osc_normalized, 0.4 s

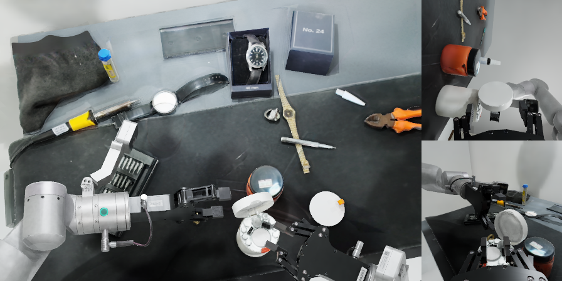R 205 -77 114, 61 79 0, 79 -61 -1, 24. L 274 4 116, -8 -98 -15, 14 -16 98, 70. Camera 137 41 817, 32 -6 -94, -19 -98 0

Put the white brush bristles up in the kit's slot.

[0.057, -0.281, 0.037, -0.456, 0.220, 0.503, 0.33, -0.016, -0.209, -0.034, 0.001, -0.003, -0.001, -0.99]
